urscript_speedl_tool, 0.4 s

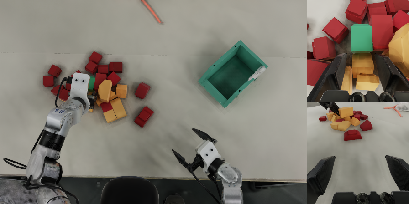R 93 1171 205, -69 30 66, 70 4 71, 82. L -205 1197 368, 11 80 59, 98 0 -17, 44. Camera 1227, 0 96 27, 100 0 0

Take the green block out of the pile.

speedl(in_tool([0.000, 0.000, 0.000, 0.00, 0.00, 0.00]), a=5) # right
rq_move(0) # right
speedl(in_tool([0.024, 0.000, 0.019, 0.00, 0.00, 0.00]), a=5) # left
rq_move(115) # left
